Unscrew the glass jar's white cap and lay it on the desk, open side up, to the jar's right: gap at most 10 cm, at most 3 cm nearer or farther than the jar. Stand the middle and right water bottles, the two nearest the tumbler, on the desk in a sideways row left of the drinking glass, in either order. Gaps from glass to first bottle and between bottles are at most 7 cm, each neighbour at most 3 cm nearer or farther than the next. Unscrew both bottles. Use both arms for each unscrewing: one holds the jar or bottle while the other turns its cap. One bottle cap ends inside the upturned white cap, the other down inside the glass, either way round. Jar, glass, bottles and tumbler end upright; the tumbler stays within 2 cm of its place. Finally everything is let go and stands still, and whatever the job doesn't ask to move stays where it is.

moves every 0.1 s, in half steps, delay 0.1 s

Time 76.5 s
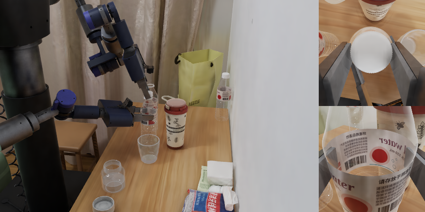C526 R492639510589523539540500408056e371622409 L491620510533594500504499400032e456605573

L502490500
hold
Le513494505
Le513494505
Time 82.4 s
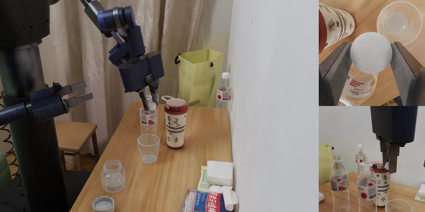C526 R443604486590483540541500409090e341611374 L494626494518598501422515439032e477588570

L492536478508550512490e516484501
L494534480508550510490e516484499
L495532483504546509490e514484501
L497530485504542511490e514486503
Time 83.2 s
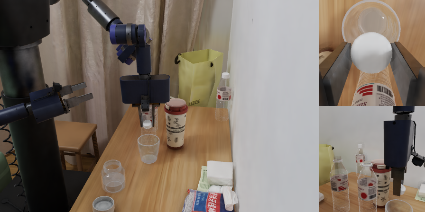C526 R443604486590483540541500409090e341611374 L491639487502600501400502505032e483582570

L501514494499520506490e506492501
L501510496501514504490e504494499
L500506498502508502490e502496498
Le502498500
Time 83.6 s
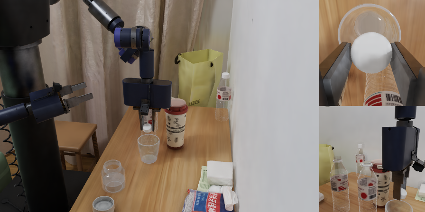C526 R443604486590483540541500409090e341611374 L491642486499600501402499518032e484581570

hold
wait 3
L502512500
L502524500
L502526500
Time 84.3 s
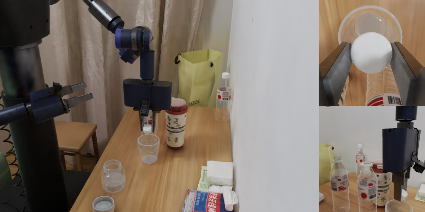C526 R443604486590483540541500409090e341611374 L491643486499600500402499519032e484581570

L502528500
L502526500
L502516502e509494508
L502514502e511492508
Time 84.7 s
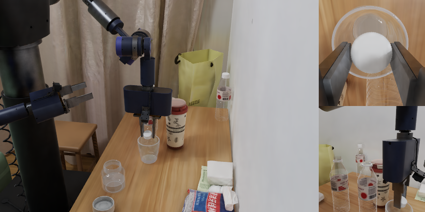C526 R443604486590483540541500409090e341611374 L491649486498600501402498519032e483582571

L502516500
L500518500
L500518500
L500514500
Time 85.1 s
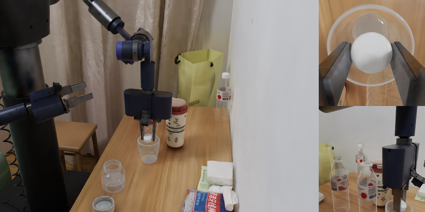C526 R443604486590483540541500409090e341611374 L491652486498600500402498519032e484582571

L500512500
L500512500e507494506
L500512500e509492506
L502510502
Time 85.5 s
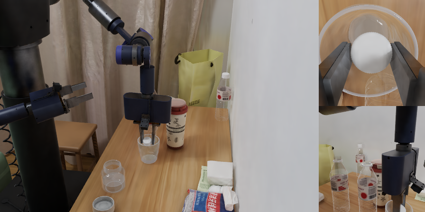C526 R443604486590483540541500409090e341611374 L491655486499600501402498520032e484582572

L502508502
L502508500
L500508500
L500506500
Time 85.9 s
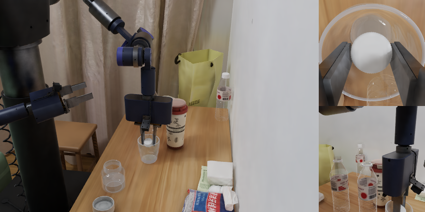C526 R443604486590483540541500409090e341611374 L492656486499600500402499519032e485582572

L500506500
L500506500
L500504500e509492504
L500504500e511490504
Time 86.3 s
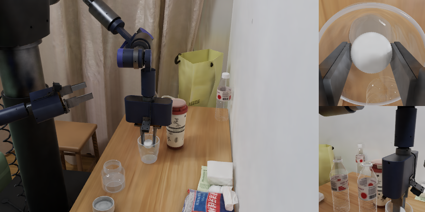C526 R443604486590483540541500409090e341611374 L491658486498600501402498519032e484582572

L502504500
L502504500
L500504502
L500506502
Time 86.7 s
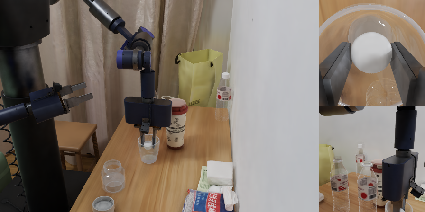C526 R443604486590483540541500409090e341611374 L491659486499600501402499520032e485581572

L502506500
L500504500
L500504500
hold
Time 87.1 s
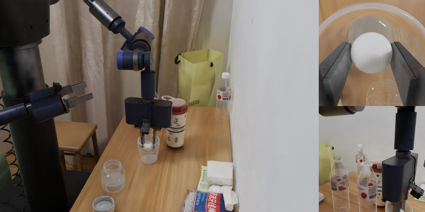C526 R443604486590483540541500409090e341611374 L491659486499600501402499519032e485581572

L500502500500500500514e507492504
L500502500500500500505e509492504
L502500500500500500495
hold
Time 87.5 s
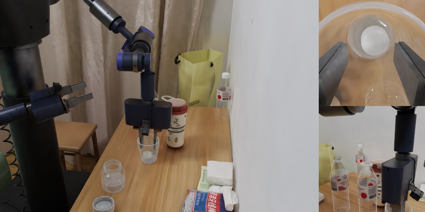C526 R443604486590483540541500409090e341611374 L491660486499600501402498520039e486581572

hold
hold
hold
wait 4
L500478502
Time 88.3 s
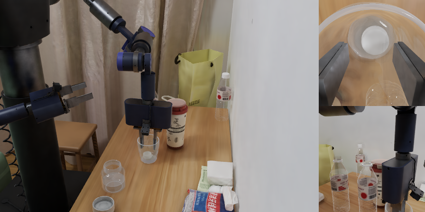C526 R443604486590483540541500409090e341611374 L491660486498600501402498520038e486580572

L500456500
L500428498
L500406500
L503424496498500498540
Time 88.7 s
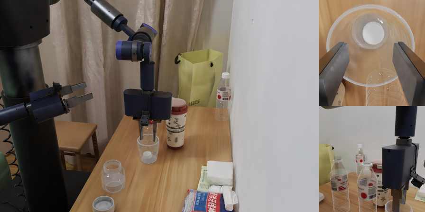C526 R443604486590483540541500409090e341611374 L491649486498600501402498519038e489577572

L504450493498500498540
L502442488500500500534
L499426484502500502513
L501432484
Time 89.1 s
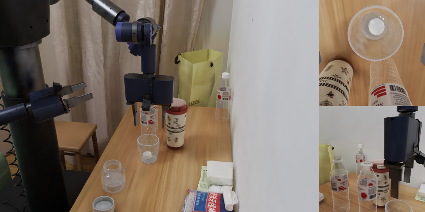C526 R443604486590483540541500409090e341611374 L492635485499600501402499519089e492571570

L500446488e515460487
L499472494e511474496
L500492498
hold
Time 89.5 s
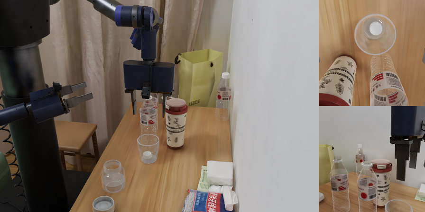C526 R443604486590483540541500409090e341611374 L493625482498600500402498519090e494564567

hold
hold
hold
hold
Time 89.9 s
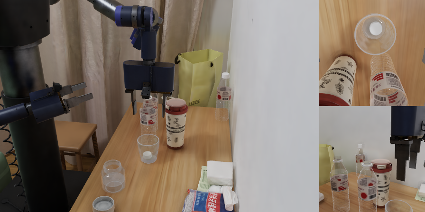C526 R443604486590483540541500409090e341611374 L493625482498600500402498519090e494564567

hold
hold
hold
hold
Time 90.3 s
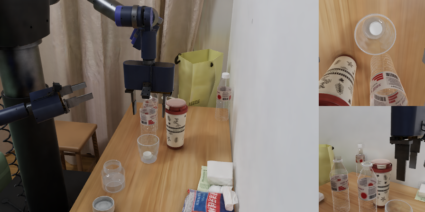C526 R443604486590483540541500409090e341611374 L492625482498600500402498519090e494564567

hold
hold
hold
hold
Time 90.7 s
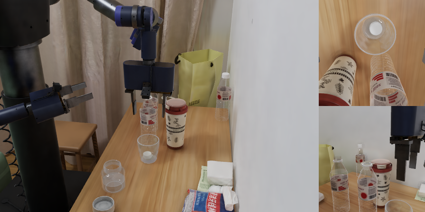C526 R443604486590483540541500409090e341611374 L492625482498600500402498519090e494564567

done
